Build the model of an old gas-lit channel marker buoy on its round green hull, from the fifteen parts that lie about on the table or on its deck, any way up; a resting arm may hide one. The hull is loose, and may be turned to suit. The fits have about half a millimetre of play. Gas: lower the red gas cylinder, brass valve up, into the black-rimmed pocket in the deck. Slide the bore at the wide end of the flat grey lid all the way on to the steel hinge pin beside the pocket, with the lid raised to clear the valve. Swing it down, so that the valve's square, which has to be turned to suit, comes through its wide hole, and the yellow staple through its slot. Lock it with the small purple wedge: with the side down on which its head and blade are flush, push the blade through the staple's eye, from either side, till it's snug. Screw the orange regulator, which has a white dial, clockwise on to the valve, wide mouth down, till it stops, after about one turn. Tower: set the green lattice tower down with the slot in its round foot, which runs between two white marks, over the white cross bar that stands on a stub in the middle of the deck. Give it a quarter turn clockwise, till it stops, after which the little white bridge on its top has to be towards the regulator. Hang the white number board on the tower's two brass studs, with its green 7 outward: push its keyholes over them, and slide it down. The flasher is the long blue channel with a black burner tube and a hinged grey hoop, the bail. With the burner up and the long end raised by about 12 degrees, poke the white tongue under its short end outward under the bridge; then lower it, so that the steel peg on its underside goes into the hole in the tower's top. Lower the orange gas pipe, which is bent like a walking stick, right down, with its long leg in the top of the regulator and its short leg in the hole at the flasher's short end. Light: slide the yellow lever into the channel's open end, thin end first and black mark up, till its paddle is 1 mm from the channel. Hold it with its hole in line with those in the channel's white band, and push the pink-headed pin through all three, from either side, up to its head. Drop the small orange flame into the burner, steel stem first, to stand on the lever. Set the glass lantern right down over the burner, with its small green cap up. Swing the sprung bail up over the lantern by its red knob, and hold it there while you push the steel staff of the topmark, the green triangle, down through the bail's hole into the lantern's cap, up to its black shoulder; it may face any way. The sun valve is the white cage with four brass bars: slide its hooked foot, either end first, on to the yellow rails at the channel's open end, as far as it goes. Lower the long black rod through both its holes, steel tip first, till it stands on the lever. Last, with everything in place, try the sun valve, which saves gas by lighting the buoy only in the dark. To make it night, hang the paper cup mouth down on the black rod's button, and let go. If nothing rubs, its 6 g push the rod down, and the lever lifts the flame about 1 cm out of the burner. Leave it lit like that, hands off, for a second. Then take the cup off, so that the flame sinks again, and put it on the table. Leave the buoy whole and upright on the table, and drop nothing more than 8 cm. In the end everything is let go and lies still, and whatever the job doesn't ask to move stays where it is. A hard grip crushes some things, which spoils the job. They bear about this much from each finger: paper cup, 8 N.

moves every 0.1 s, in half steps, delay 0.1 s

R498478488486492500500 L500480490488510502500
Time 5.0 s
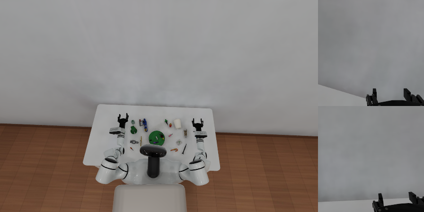C560 R585842410504511599600496497062e566788303 L419837421499505600597474503063e417787310

R498456476472484502500 L501460478476518504500
R504438459465486497500e570494332 L482448462468522505500e337452399
R502430449463486496500e631444363 L481450454467526507500e371444410
R494440446463484496500e669396416 L491468455469526507500
